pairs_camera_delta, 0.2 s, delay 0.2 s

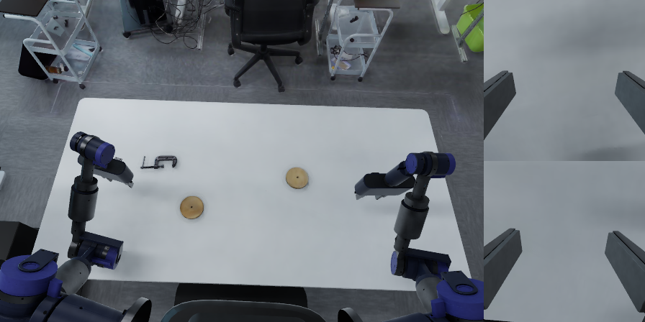R 443 124 1155, -4 38 92, 100 0 5, 62. L -438 74 1187, 2 41 91, 95 26 -14, 74. Camera 1236, 1 -44 -90

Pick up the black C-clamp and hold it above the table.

R: position x=-18 y=-11 z=-1 rotation rx=+1.6 ry=-1.1 rz=-2.1 grip=-1 | L: position x=+16 y=-12 z=+13 rotation rx=+1.6 ry=+4.4 rz=+5.7 grip=-1
